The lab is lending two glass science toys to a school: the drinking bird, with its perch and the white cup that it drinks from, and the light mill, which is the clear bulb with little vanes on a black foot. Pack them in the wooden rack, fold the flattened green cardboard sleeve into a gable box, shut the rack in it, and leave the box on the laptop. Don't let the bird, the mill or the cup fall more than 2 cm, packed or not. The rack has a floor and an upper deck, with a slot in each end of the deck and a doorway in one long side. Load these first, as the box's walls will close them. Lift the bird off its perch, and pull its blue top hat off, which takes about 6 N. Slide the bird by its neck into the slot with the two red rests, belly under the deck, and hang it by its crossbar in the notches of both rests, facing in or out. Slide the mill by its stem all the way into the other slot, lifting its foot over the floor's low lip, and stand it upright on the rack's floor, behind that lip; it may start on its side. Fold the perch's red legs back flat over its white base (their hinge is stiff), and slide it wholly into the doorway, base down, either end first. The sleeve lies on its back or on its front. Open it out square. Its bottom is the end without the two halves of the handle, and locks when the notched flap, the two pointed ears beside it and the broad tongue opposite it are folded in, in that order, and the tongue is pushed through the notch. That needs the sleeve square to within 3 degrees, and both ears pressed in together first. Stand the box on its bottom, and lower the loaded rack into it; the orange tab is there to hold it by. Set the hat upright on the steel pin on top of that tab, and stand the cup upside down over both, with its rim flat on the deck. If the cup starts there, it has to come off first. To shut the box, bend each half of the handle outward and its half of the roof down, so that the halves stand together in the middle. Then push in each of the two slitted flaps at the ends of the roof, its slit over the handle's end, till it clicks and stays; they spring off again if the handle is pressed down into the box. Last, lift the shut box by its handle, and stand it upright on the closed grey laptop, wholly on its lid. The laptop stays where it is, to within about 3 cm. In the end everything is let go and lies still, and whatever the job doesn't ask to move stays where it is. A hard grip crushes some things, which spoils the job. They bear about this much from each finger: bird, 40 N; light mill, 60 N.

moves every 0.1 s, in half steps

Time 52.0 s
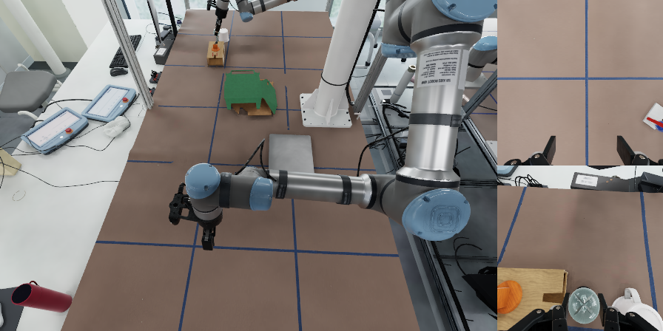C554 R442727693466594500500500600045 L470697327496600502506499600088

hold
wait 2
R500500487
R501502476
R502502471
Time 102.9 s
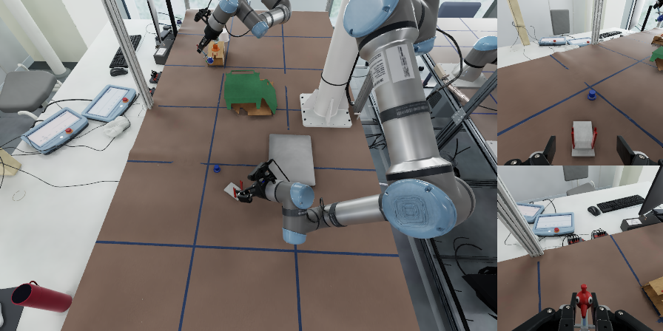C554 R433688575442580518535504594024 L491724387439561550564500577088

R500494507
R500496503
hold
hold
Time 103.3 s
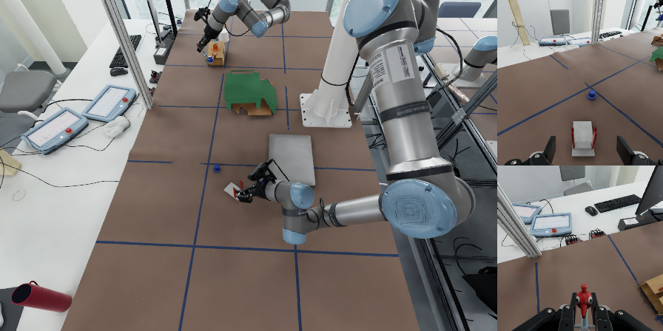C554 R433688576443580519537504593024 L491724387439561550564500577088

hold
R499504502500502500490
R494520511503510500490
R487546523505522496490
R483574542511538496490
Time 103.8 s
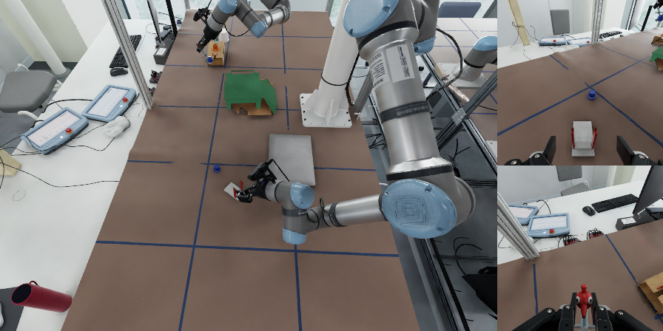C554 R432689577444580522540503591024 L491724387439561550564500577088

R480602560515554494490
R482622579521568496490
R487634596527580501490
R497638610534588505490
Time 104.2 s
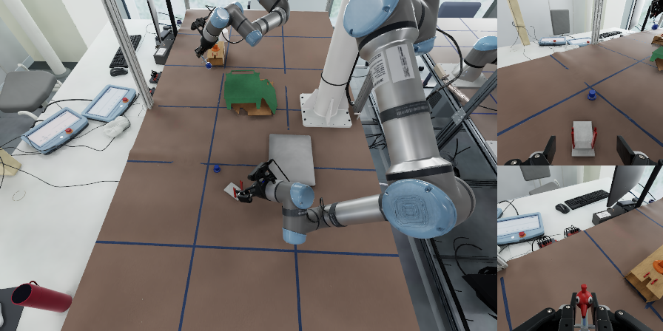C554 R430701584452579538559497581024 L491724387439561550564500577088

R507632623542592511490
R519622630548592516490
R531604631553588523490
R542584630559582528490
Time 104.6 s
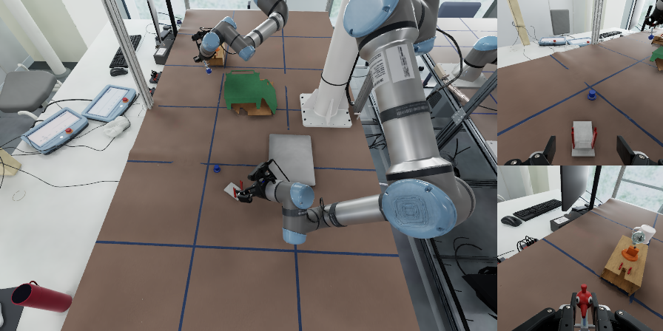C554 R431718601472566570588489546024 L491724387439561550564500577088

R550562623561574532490
R556540615563566533490
R557522601563556533490
R555508587559546532490
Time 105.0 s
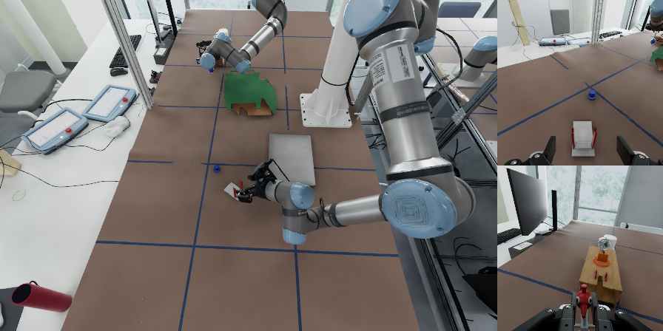C554 R437723615488543590598493516024 L491724387439561550564500577088

R550498570554534528490
R542492554545526524490
R531492539532516517490
R522494524522510511490
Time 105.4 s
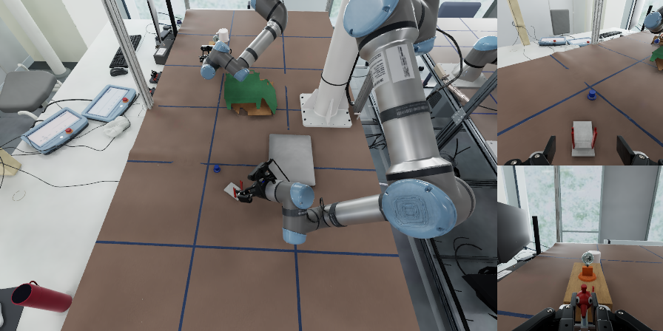C554 R441723623496524597600502503024 L491724387439561550564500577088

R513498512514504505490
R508500506506502502490
R504502501
R503502500
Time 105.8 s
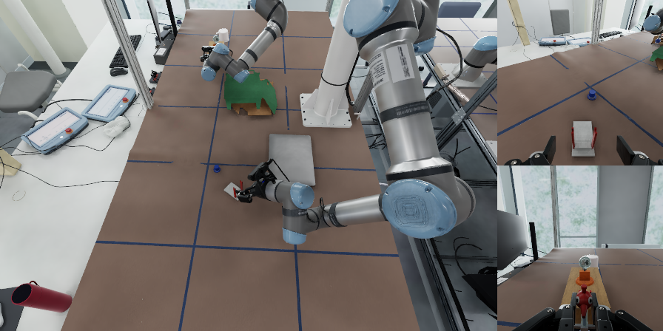C554 R443722624498520598600504502024 L491724387439561550564500577088

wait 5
R500502513
R499504524
R499504537
R500504540
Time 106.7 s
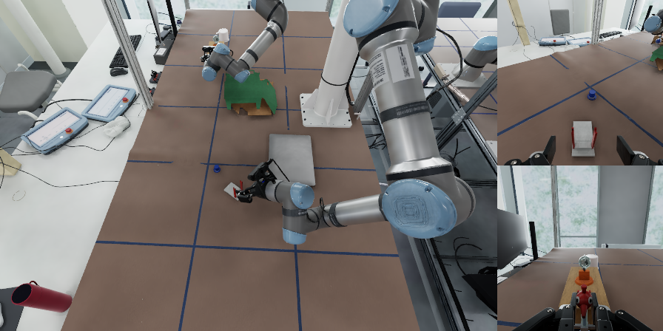C554 R443723625497520598600503502024 L491724387439561550564500577088

R499502544
R499502547
R499502547
R499500547
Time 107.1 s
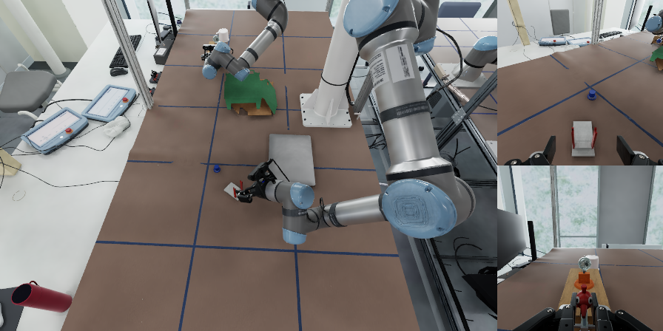C554 R443723630497520598600503502024 L491724387439561550564500577088

R499500544
R497500543
R498500536
R497498533
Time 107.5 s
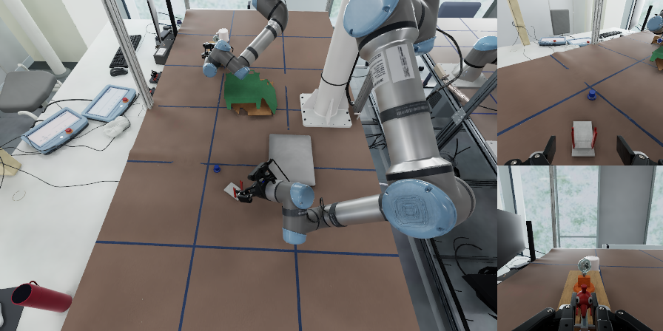C554 R443723635497520598600503502024 L491724387439561550564500577088

R500496530
R498494529
R499494524
R499494524
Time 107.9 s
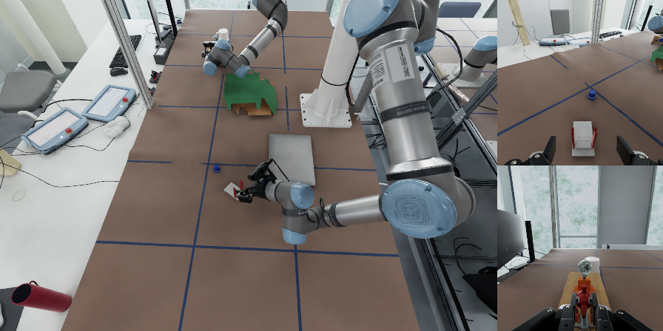C554 R443723637497520598600503502024 L491724387439561550564500577088

R500496523
R500496523
R499496522
R500498520
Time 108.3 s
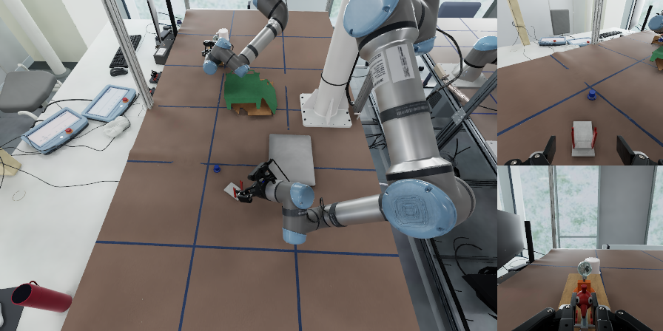C554 R443723639497520598600503502024 L491724387439561550564500577088

R498498519
R499498517
R499498517
R499498517
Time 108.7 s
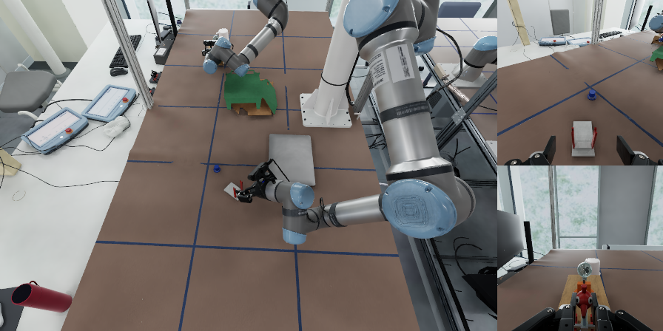C554 R443723641497520598600503502024 L491724387439561550564500577088

R498498516
R498498516
R499498514
R499498514
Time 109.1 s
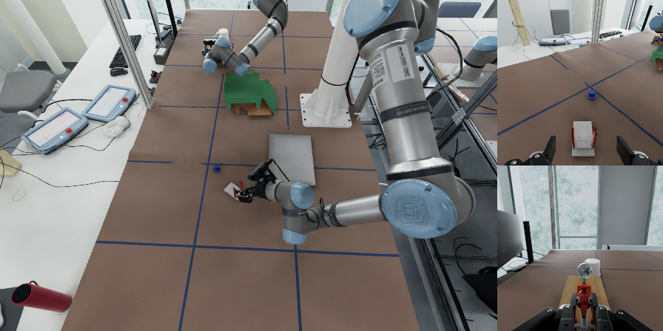C554 R443723642497520598600503502024 L491724387439561550564500577088

R499500512
R500500510
R498500509
R500500507
R498502506
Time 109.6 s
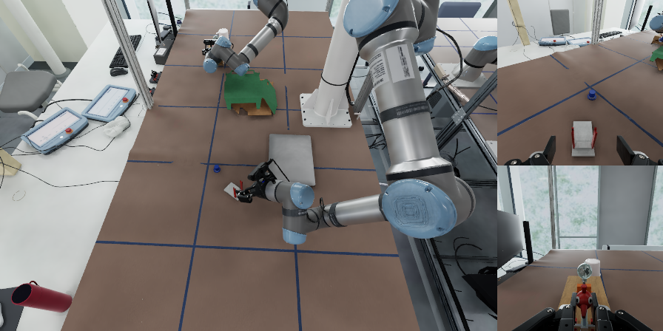C554 R443723643497520598600503502024 L491724387439561550564500577088

R499504504
R499506504
R500508503
R499508502
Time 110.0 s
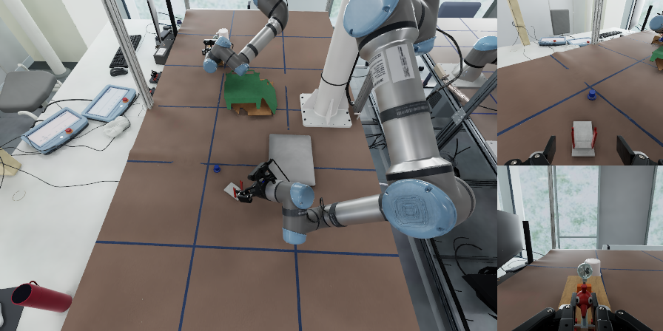C554 R443723643497520598600503502024 L491724387439561550564500577088

R500506500
hold
hold
hold
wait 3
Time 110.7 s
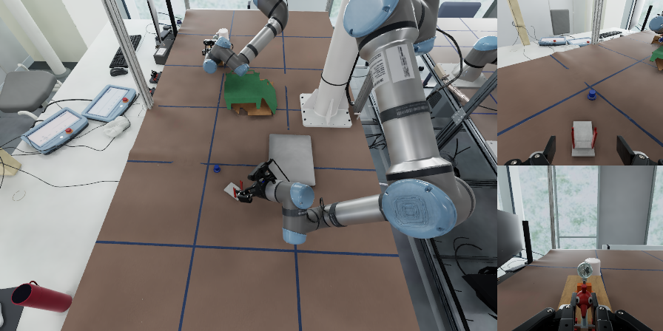C554 R443724643498520598600504502024 L491724387439561550564500577088

R500500497500500500531
R501500498500500500531
R500500500500500500531
R500500500500500500531
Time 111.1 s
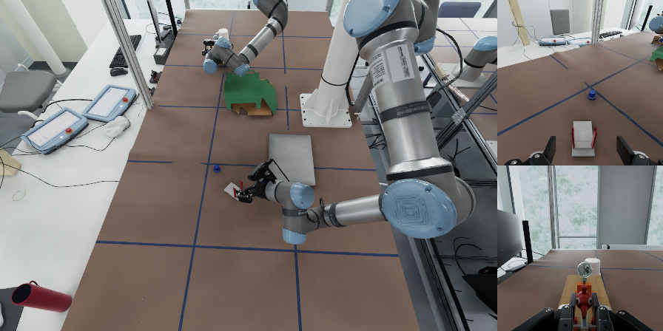C554 R443724643498520598600504502034 L491724387439561550564500577088

R500500500500500500529
R500500500500500500513
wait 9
R500500500
R500498500
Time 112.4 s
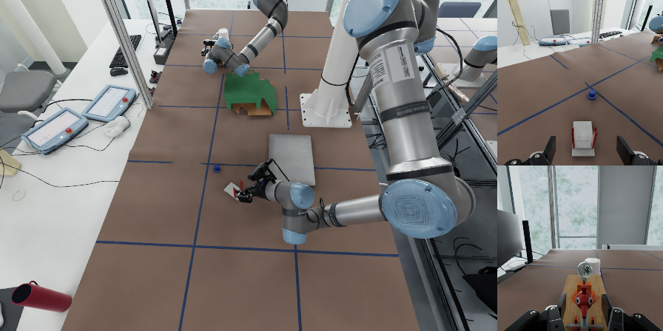C554 R443724643498520598600504502055 L491724387439561550564500577088

R501464488500500500516
R501428476500500500516
R501396466500500500532
R500372460500500500532
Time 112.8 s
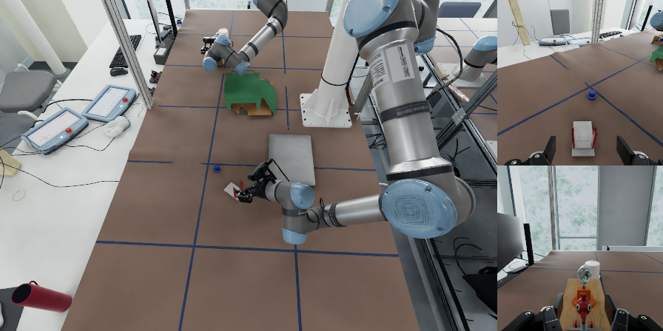C554 R443719641497520598600504502063 L491724387439561550564500577088

R499350469500484497524
R497332478498470493517
R496318489496454489508
R498358499497462490500
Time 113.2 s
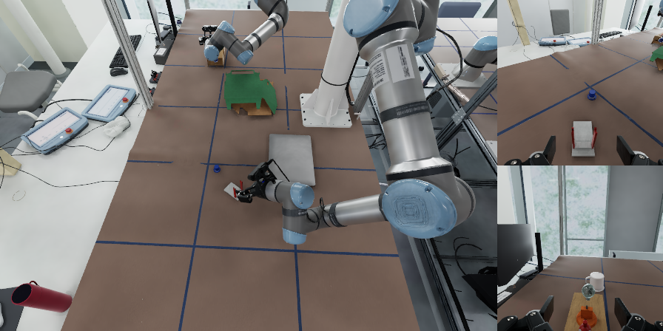C554 R442699636488522597599501512087 L491724387439561550564500577088

R498352503496456489500
R499348504496452489500
R496332505494446488500
R499366504497456490500
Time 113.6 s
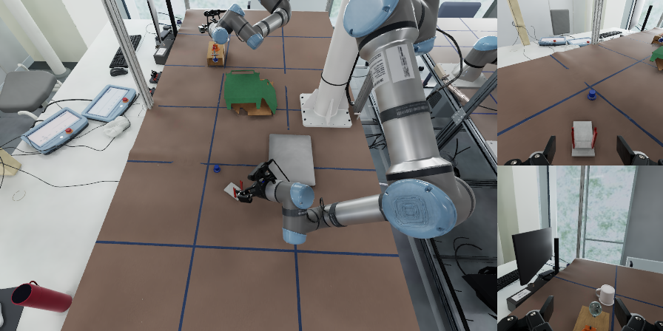C554 R442681636470525592595497531087 L491724387439561550564500577088

R499404504498470493500
R501442506500482497500
R501470506500492500500
R499484504
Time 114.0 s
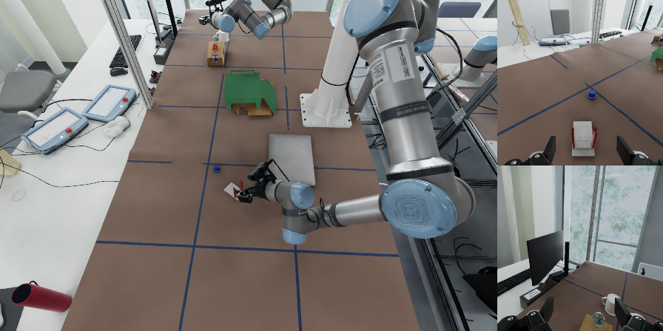C554 R442672636462526589591496541087 L491724387439561550564500577088

R499492504
R499496504
hold
hold
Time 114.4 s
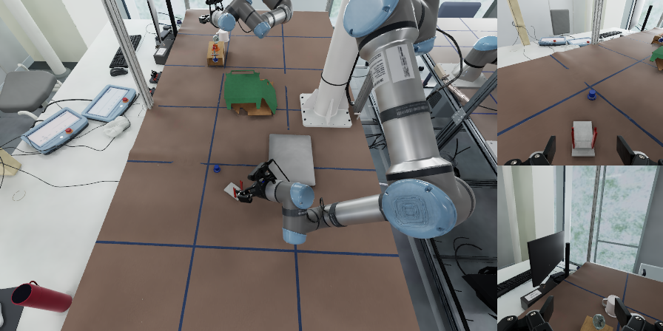C554 R442671637461526588591496541087 L491724387439561550564500577088

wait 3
L490526507
L470576523
L461600531500498500500
L465588529
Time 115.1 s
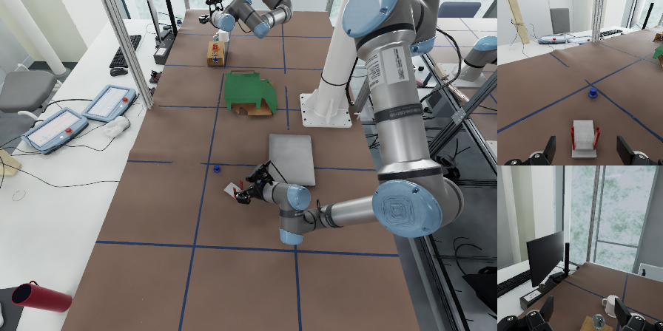C554 R442671637461526589591496541087 L490728388439561550564500577088

L476564522
L485536514
L491518508
L496508505
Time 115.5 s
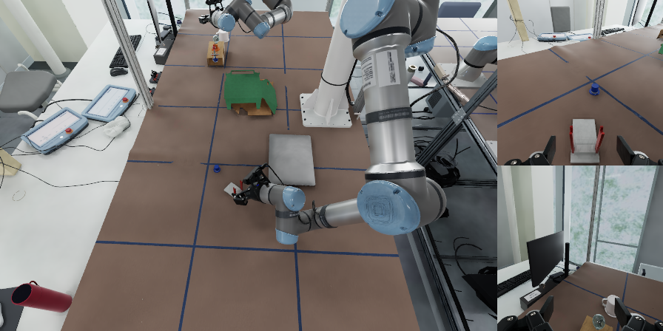C554 R442671637461526589591496541087 L487736391439562550563500577088

L498504503
hold
hold
hold
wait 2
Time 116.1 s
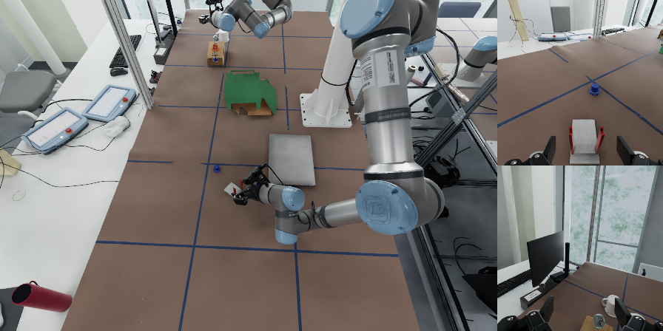C554 R442671637461526588591496541087 L486736391439561550563500578088

L500498500500500500460
L501498498500500500460
L501498498500500500460
hold
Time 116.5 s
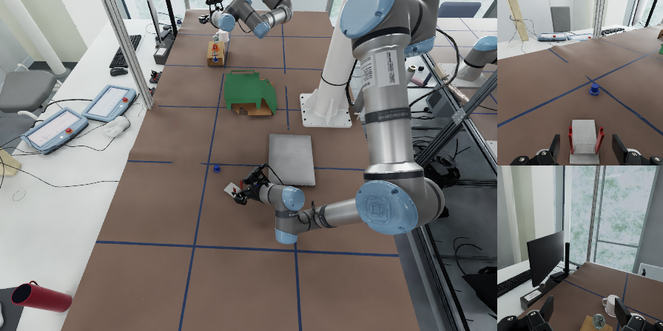C554 R442671637461526588591496541087 L486736391439561550563500578069

L501500498500500500460
L500500500500500500460
L500500500500500500460
L500500500500500500460
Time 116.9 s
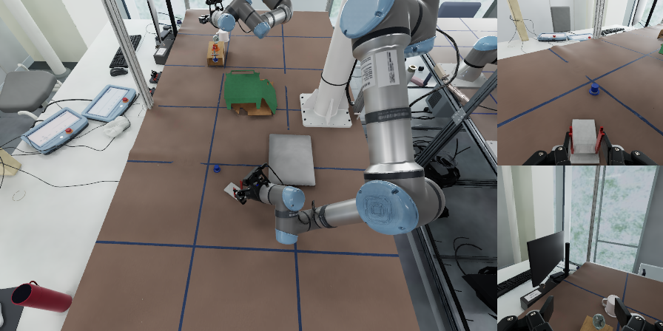C554 R442671637461526588591496541087 L487736391439561550563500578048

L500500500500500500460
hold
L500494500
L500488500
L494488505490500487490
L488492509479500474490
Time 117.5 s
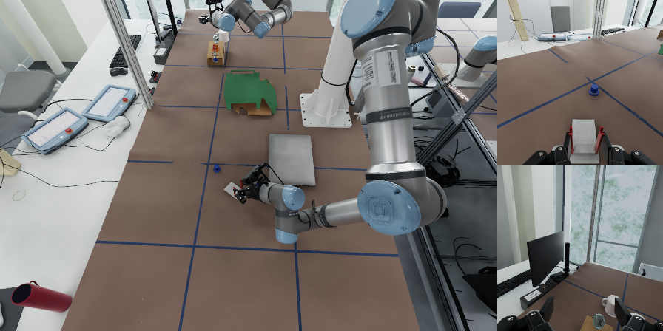C554 R442671637461526588591496541087 L486735391440563549563500577048

L483496512471500463490
L479500514465500456490
L478502516461500453490
L478504516459500451490
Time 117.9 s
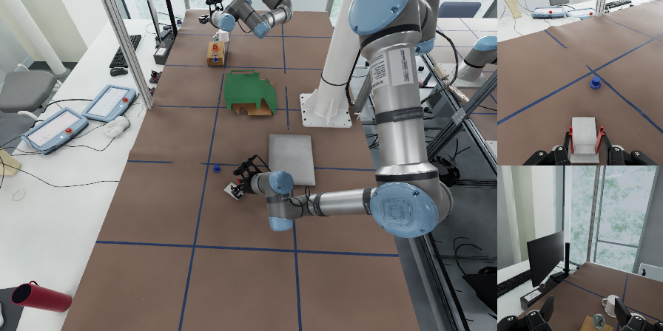C554 R442671637461526588591496541087 L484736393452578539563500577048

L478504519460500450490
L479506517460498450490
L479508517460498450490
L479508517460498450490
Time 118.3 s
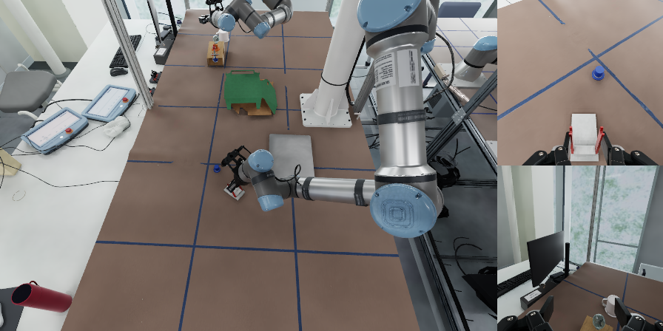C554 R442671637461526588591496541087 L481737395469592525563500578048

L482510517460500450490
L482512517460500450490
L484514515460500450490
L485516516460500450490
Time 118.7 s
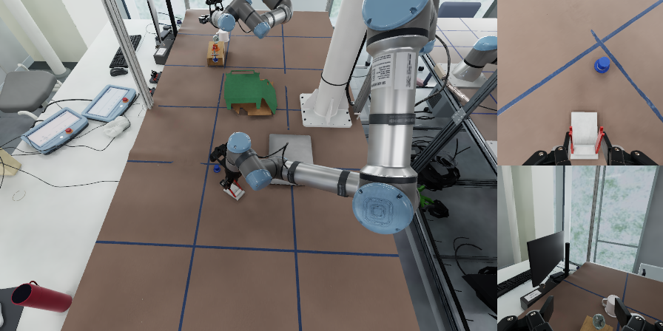C554 R442671637461526588591496541087 L479739397489599508563500578048

L489512512469500461490
L492512511471500463490
L491512508474500465490
L492514507474500468490
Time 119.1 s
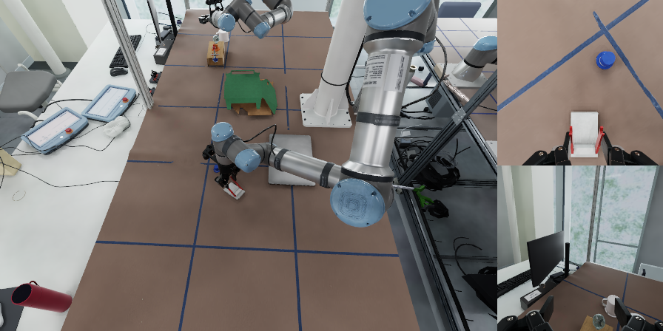C554 R442671637461526588591496541087 L478740398506600495563500578048

L492514507476500469490
L494514505476500469490
L494514505477500470490
L495514504479500474490
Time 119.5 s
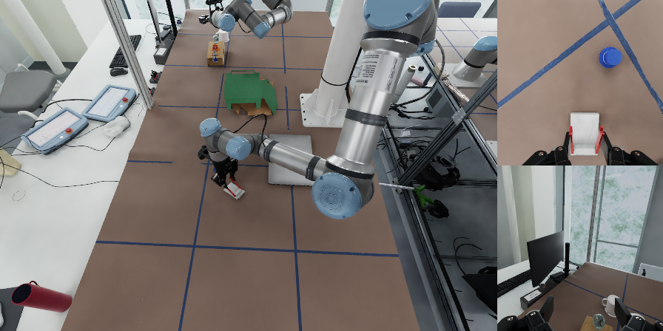C554 R442671637461526588591496541087 L477742399518597485563500578048

L496512505481500475490
L498512503483500479490
L499512504485500481490
L500512503486500482490
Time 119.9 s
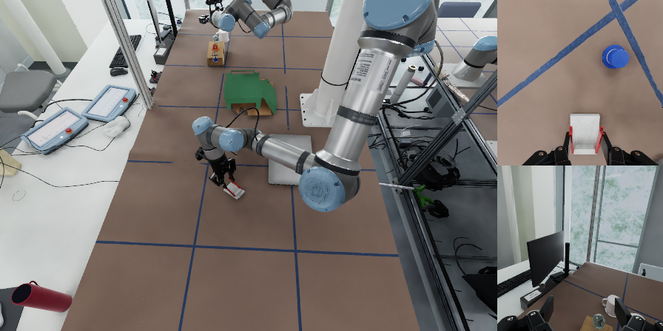C554 R442671637461526588591496541087 L476743399527594478563500578048

L500510503486500482490
L500510503486500485490
L500508503490500487490
L499508502490500487490
